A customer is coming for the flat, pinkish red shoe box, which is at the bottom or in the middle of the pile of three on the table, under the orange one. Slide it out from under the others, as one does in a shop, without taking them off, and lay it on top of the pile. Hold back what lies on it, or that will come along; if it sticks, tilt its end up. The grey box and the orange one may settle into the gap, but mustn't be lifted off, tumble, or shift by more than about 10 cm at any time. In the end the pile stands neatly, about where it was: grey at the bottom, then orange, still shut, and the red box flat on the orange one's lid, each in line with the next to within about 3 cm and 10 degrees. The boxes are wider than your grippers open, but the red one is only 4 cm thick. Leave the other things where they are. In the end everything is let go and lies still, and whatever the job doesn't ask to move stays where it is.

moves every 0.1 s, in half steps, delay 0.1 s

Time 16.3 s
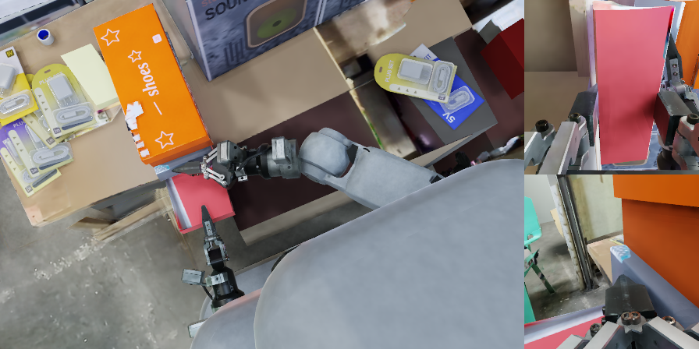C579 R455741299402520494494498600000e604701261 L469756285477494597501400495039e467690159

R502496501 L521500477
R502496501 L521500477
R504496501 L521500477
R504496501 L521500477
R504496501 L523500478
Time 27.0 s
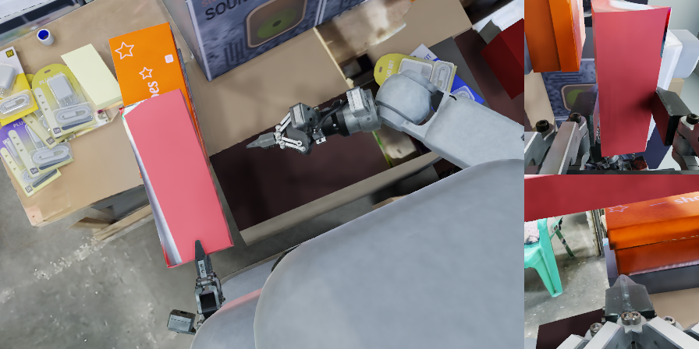C579 R492732309408535480478497598000e631683271 L471718268483487598501401487039e473661135

L467492563502504501490
L470496568
L470494566502502501490e495540526
L474494567502504501490e498540529
L474498569
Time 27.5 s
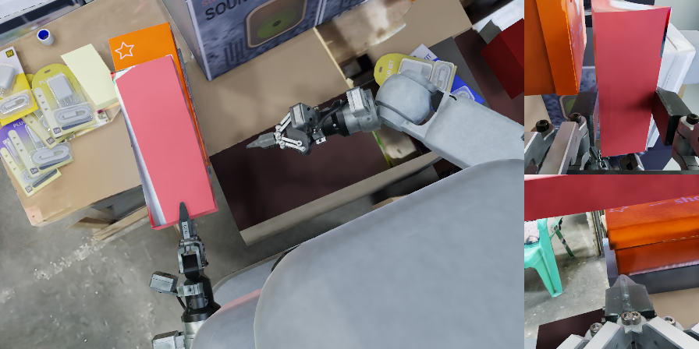C579 R492732309408535480478497598000e631683271 L464719284486487598501401487039e469670141

L472496567
L476508560
L480522555
L487526532
L493522510
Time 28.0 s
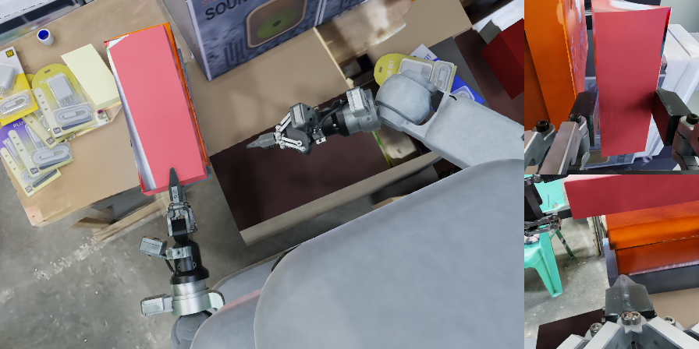C579 R492732309408535480478497598000e631683271 L459721299487486598501401486039e468680149

L498516499500502500519
L498506501500502500519
L500500487496500499516
L504504472492498498506
L507508454488498499500
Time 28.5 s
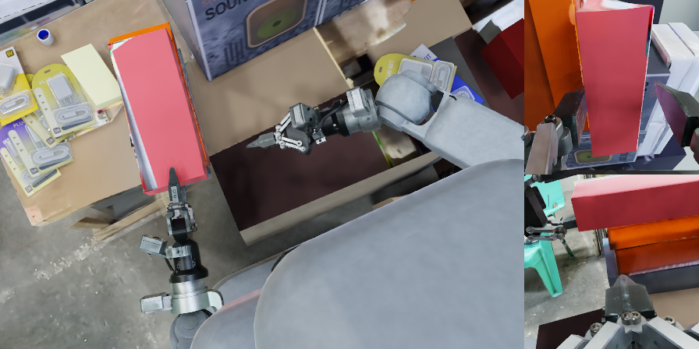C579 R492732309408535480478497598000e631683271 L459723298488487598501401487057e468681149

L509514448486500498500
L503528470488500499489
L496540493488500499489e511500499
L488532513492500498492e510512509
L485520523
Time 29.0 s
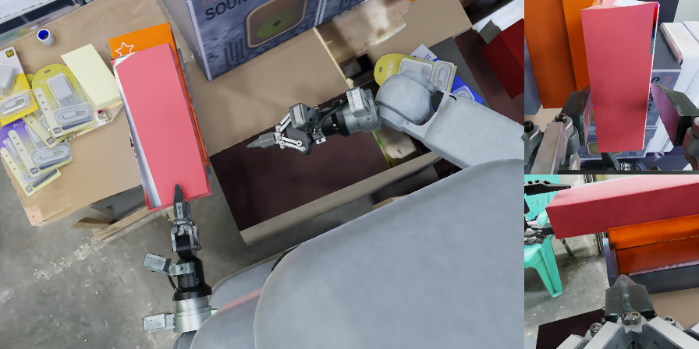C579 R492732309408535480478497598000e631683271 L461726291489496599500400496048e468675144

L485514529
L488514528
L489512524
L491512522
L502510492
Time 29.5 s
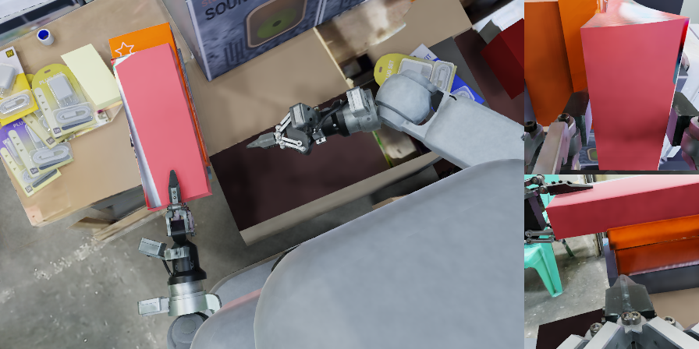C579 R492732309408535480478497598000e631683271 L458727298488496599500400496047e469679147

L511510464
L509512467
L508508473
L506502471
L506508471
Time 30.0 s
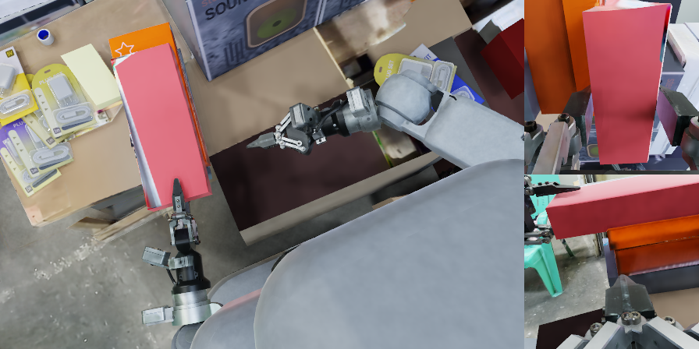C579 R492732309408535480478497598000e631683271 L461727293488496599499400496047e469676145

L505508476
L504506480e512486489
L501506482e512488489
L501506484
L503506484
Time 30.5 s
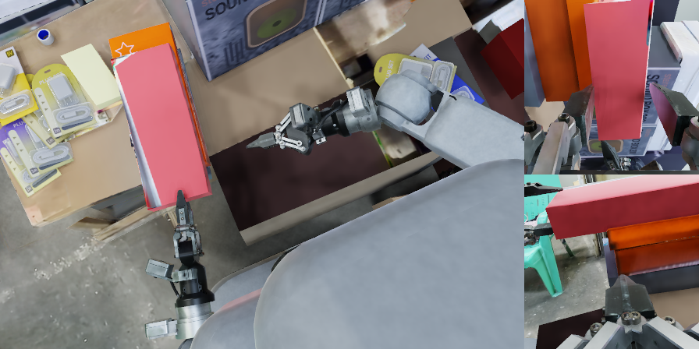C579 R492732309408535480478497598000e631683271 L462726288488497599499400496047e471672142

L503508484
L500508487
L498510493
L497508495
L497508497
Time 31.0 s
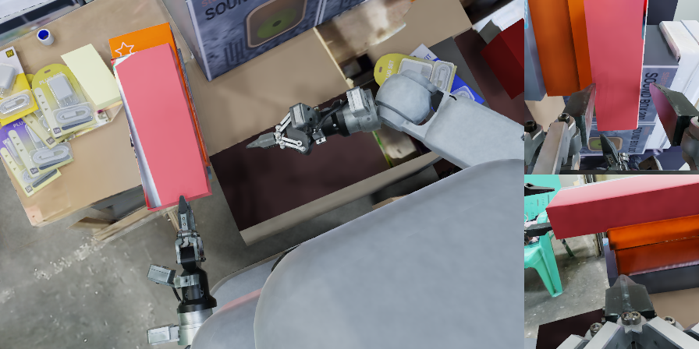C579 R492732309408535480478497598000e631683271 L463726286488497599499400496047e472671141

L497508497
L497508497
L497510497
L499508498
L499508498
L499506498
L498504499
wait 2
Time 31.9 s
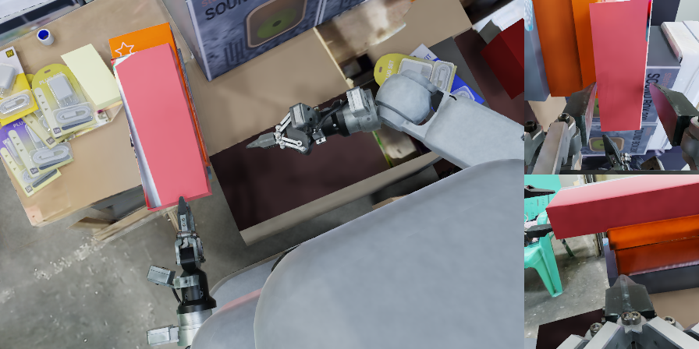C579 R492732309408535480478497598000e631683271 L463727285488497599499400497047e471670140

hold
L501502490500500500507
L502502480500500500507
L501502473498500499496
L500500473500500500494
L498496485502500501460
L499498496500500500460
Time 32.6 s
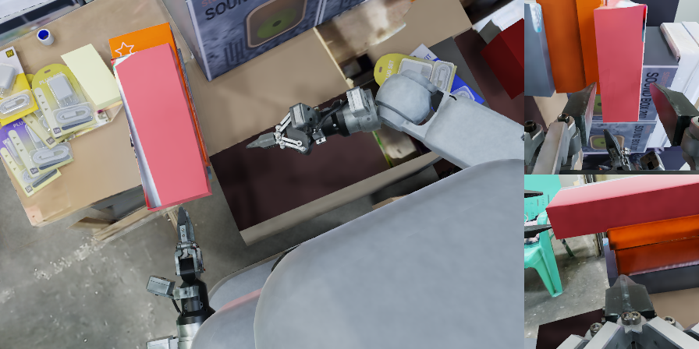C579 R492732309408535480478497598000e631683271 L463727280488498599499400497042e471668139

L500498500500500500464
L502498501500500500483
hold
hold
hold
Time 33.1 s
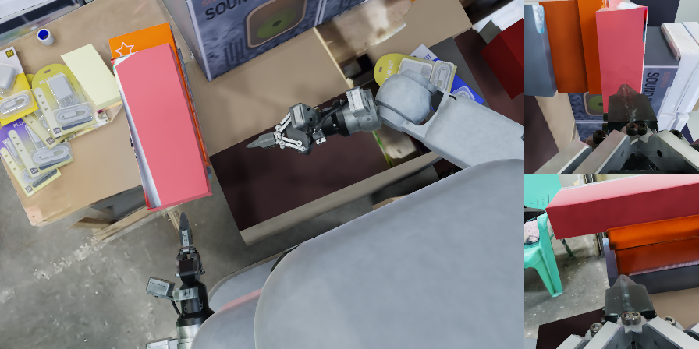C579 R492732309408535480478497598000e631683271 L463727280488498599499400498000e471668138

hold
L497498512
L493498525
L489496538
L490496543
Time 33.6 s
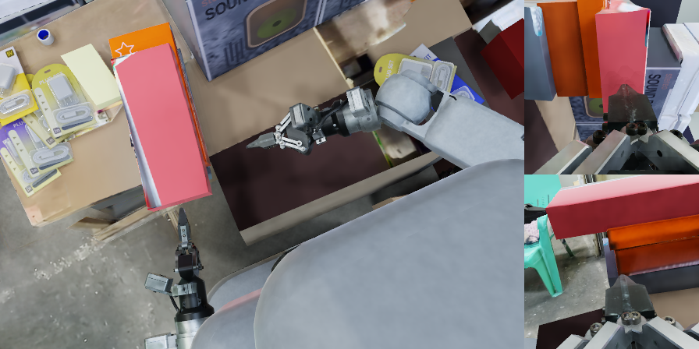C579 R492732309408535480478497598000e631683271 L462727283488498599499400498000e471669139

L489496547
L489496545
L491496531
L493496525
L493498525e509516513
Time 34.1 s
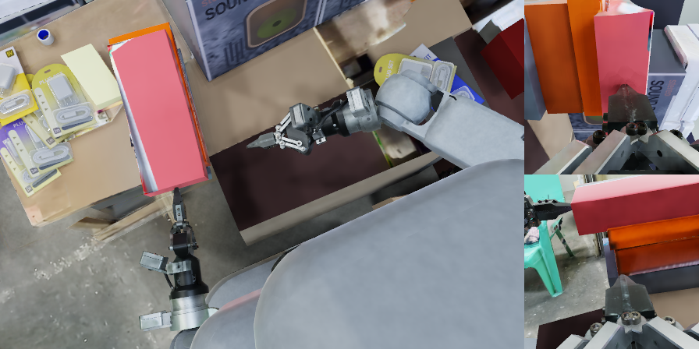C579 R492732309408535480478497598000e631683271 L459727292488498599500400498000e470675144

L493498523e509516513
L493498519
L494498513
L495500511
L496500513
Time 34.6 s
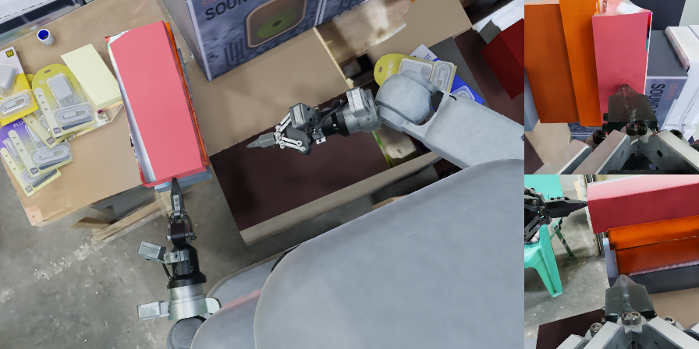C579 R492732309408535480478497598000e631683271 L458727296488498599499400498000e471678146

L495500517
L496500515
L497500510
L499502504
hold
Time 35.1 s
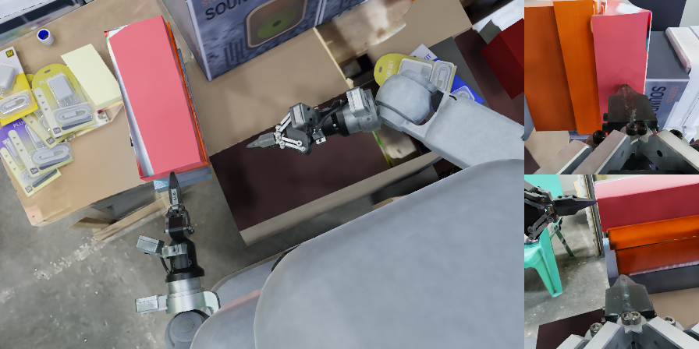C579 R492732309408535480478497598000e631683271 L457726299488498599499400498000e471679147

hold
R500500500500500500540 L505502483
R500500500500500500540 L510502465
R500500500500500500540 L518508447498500499540
R500500500500500500540 L521508443500500500540
R500500500500500500540 L519508449500500500540
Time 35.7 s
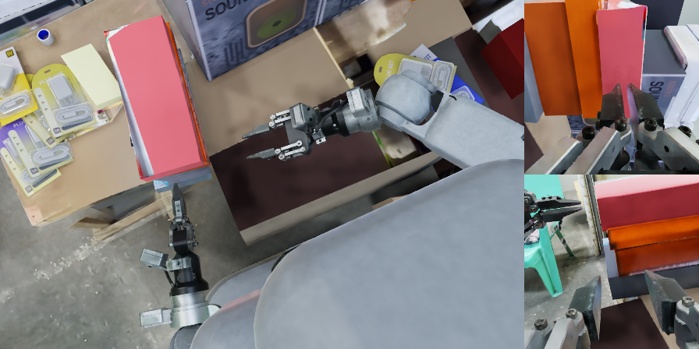C579 R492732309408535480478497598046e631683271 L460727292488497599499400497017e472675144

R500500500500500500536 L511510468498500501540
R500500500500500500521 L510508474498500501540
R500500500500500500509 L509506476500500500537
L509508476500500500522
L508508479498500499510
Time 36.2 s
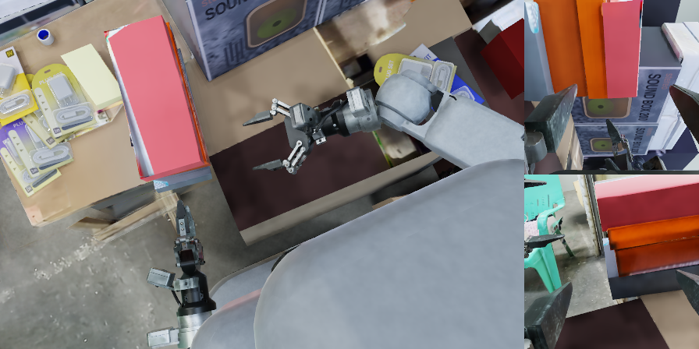C579 R492732309408535480478497598088e631683271 L463728284488497599500400497082e473671140

L507508481
L507504483
L506504485
L506506485
L506506487
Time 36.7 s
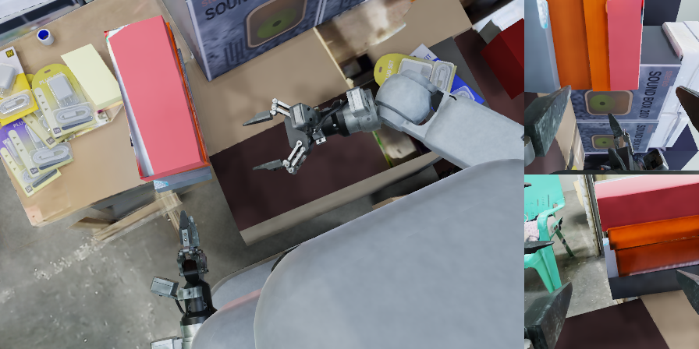C579 R492732309408535480478497598088e631683271 L464729280488498599499400498088e474668139

L505504491
L501502496
hold
hold
hold
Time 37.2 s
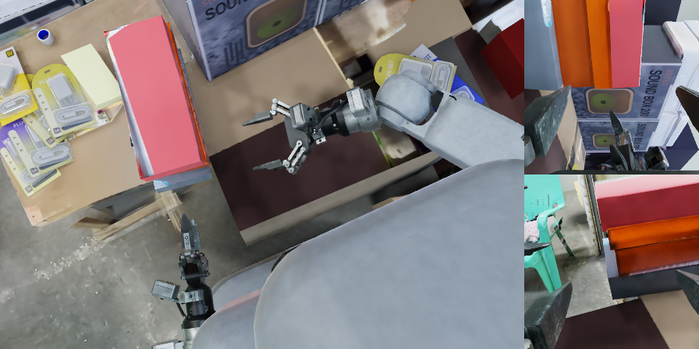C579 R492732309408535480478497598088e631683271 L465729279488498599499400498088e474668138

hold
hold
hold
hold
hold
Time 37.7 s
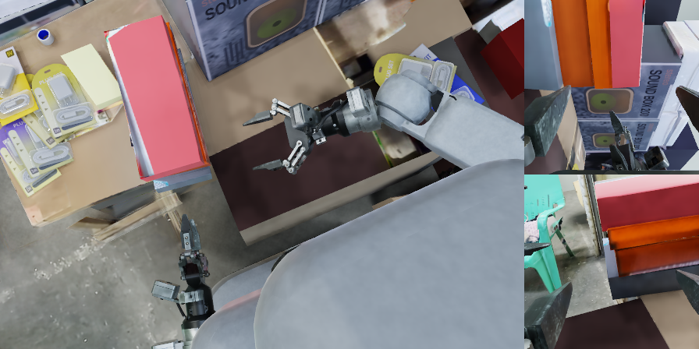C579 R492732309408535480478497598088e631683271 L465729279488498599499400498088e474668138

hold
hold
hold
hold
hold
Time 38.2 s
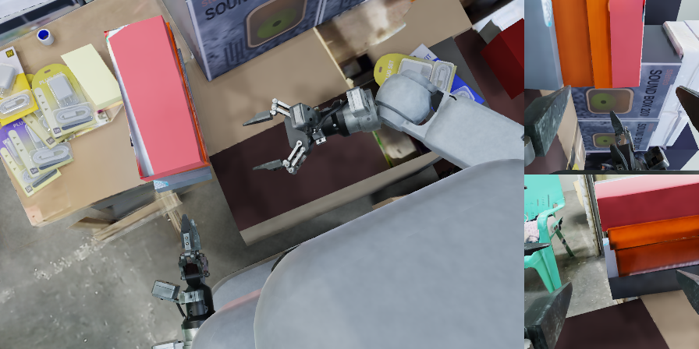C579 R492732309408535480478497598088e631683271 L465729279488498599499400498088e474668138

done
